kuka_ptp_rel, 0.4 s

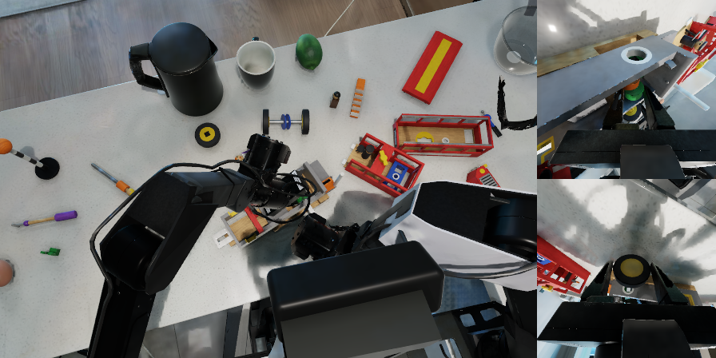R joints 54 122 -46 -6 -27 -152, 221 -92 50, 27 -2 -96, -36 93 -12, 60. L joints -40 136 -83 1 -18 -57, 323 -50 50, -2 -61 -79, 29 -76 58, 30. Camera 169 52 816, 26 -5 -96, -18 -98 0

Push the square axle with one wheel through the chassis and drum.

R: PTP_REL {A1 -1.57, A2 1.18, A3 -4.70, A4 2.78, A5 0.56, A6 -1.67}
R: GRIP(18.3)
L: PTP_REL {A1 0.31, A2 0.10, A3 -0.35, A4 0.37, A5 -0.22, A6 0.28}
L: GRIP(0.0)
